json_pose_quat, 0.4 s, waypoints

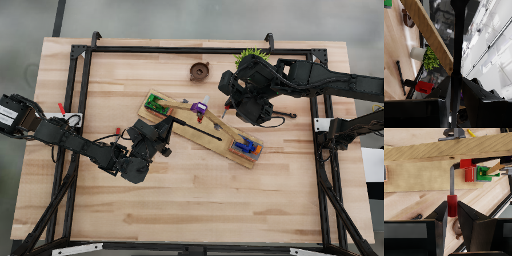R 74 -97 188, -4 55 -84, 36 79 50, 12. L 19 81 190, 82 -57 -6, 20 19 96, 13. Camera -170 12 913, 23 1 -97, 2 -100 0
{"right": {"position": [0.074, -0.097, 0.188], "rotation": [0.069, -0.172, -0.943, -0.278], "gripper": 0.012}, "left": {"position": [0.019, 0.081, 0.190], "rotation": [0.647, 0.593, 0.420, 0.232], "gripper": 0.013}}

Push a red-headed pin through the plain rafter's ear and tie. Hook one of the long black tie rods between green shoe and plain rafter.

{"right": {"gripper": 0.000}, "left": {"position": [0.050, 0.079, 0.122], "rotation": [0.650, 0.581, 0.422, 0.249], "gripper": 0.000}}
